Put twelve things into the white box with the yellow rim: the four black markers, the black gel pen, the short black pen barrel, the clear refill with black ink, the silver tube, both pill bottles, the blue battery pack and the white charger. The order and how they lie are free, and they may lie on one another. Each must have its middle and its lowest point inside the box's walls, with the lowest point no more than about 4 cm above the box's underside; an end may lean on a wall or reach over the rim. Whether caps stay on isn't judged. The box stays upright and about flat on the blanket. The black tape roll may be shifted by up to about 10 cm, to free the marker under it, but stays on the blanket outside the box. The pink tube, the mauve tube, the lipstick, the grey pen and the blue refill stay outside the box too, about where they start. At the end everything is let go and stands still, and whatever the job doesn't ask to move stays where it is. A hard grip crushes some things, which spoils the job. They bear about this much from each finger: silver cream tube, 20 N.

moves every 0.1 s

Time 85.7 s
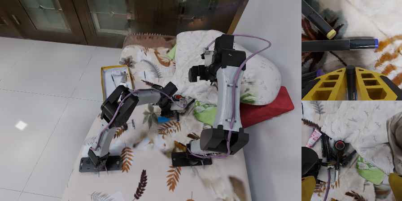C557 R558641370497588547600500505094 L530716359544590497496498400010

L500477500
L497460503501499500500
L492445505
L470446518503497499500
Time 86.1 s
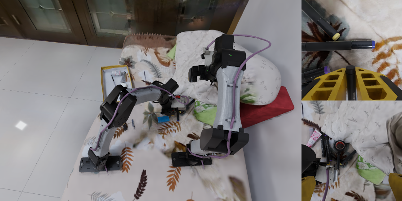C557 R558641370497588547600500505094 L530708361544590496497498400010

L449453530504496498500
L431470539504496499500
L424486540503497500500
L425496535502499501500
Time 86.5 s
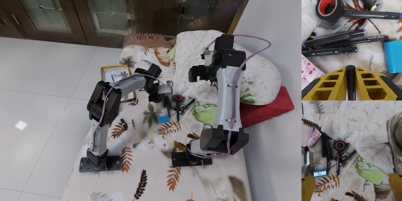C557 R558641370497588547600500505094 L513699376546589505506502400010

L429498530502501500500
L432496530503501499500
L433495532503502499500
L436495535504502499500
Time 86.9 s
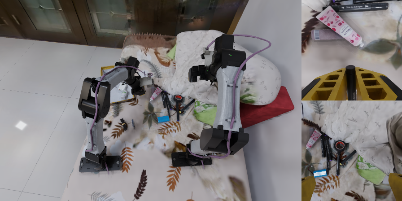C557 R558641370497588547600500505094 L486698391545589510513505401010

L438497537504502499500
L441502533502502499500
L444505529500502500500
L449504526499502499500
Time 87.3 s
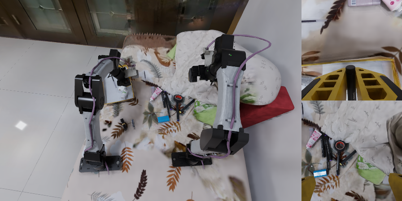C557 R558641370497588547600500505094 L467698405545588517517510402010

L452503524499502499500
L457503520499502499500
L459504517499502499500
L465509514498501498500
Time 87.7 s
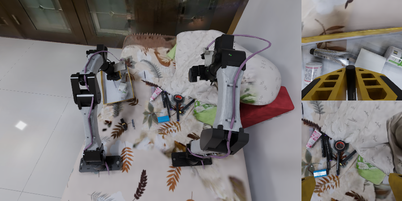C557 R558641370497588547600500505094 L450697417544587521519514403010

L469513513497501498500
L480523508497501498500
L489531504497501498500
L500534498497502498500
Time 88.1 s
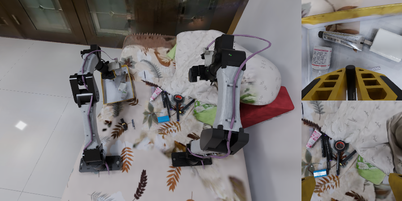C557 R558641370497588547600500505094 L440702423544587523521514403010

L505535498497502498500
L507534498498502498500
L507531499
L506526498
